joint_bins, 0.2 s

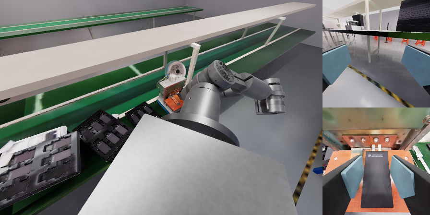R joints 30 -60 106 102 -31 -17 -93, 137 -740 169, 60 -38 -70, -54 -84 -1, 41. L joints -80 -93 129 -14 -38 -88 11, 330 399 -23, 100 0 -2, 0 -100 1, 82. Torso joints 28. Base. Head -67 50. Camera 38 -57 784, 24 -60 -76, -92 -39 1

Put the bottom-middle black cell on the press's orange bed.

134 128 124 123 127 128 128 110 128 128 128 128 128 128 128 255 128 128 128 128 128 128
